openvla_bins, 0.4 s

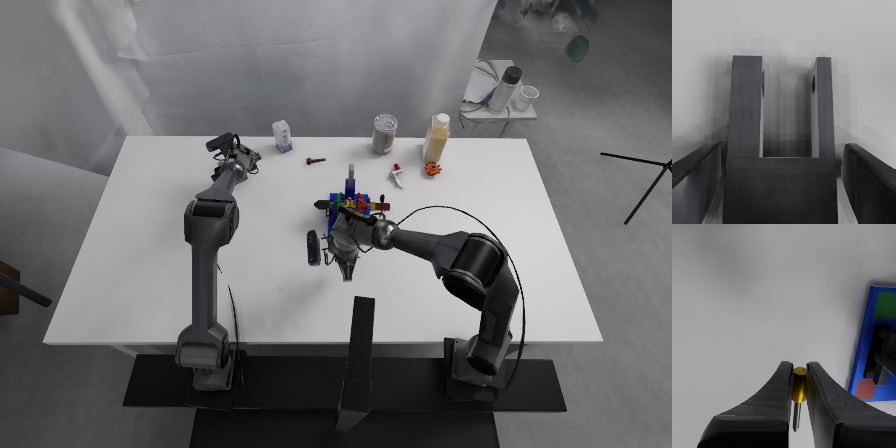R 21 83 945, -2 35 94, -4 -94 35, 8. L -323 -167 1161, -34 5 94, 81 -49 32, 67. Camera 927, 2 -52 -85

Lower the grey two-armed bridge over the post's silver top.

133 103 124 151 145 177 0 128 128 128 128 128 128 162
